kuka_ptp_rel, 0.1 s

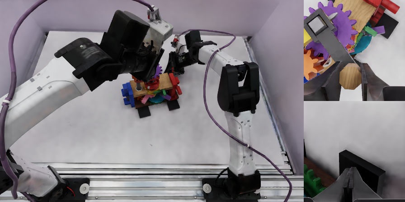R joints 12 145 117 -40 -43 9, 488 -81 24, 13 73 -67, 25 -68 -69, 0. L joints -45 95 97 -41 -2 -3, 330 -10 272, 58 -52 -63, -66 -75 2, 19. Camera -2 3 704, 46 -3 -89, 0 -100 3

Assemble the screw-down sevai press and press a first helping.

R: PTP_REL {A1 0.02, A2 -0.11, A3 -0.16, A4 0.07, A5 0.01, A6 0.02}
L: PTP_REL {A1 1.36, A2 0.19, A3 0.22, A4 -0.18, A5 1.18, A6 0.82}
L: GRIP(0.0)
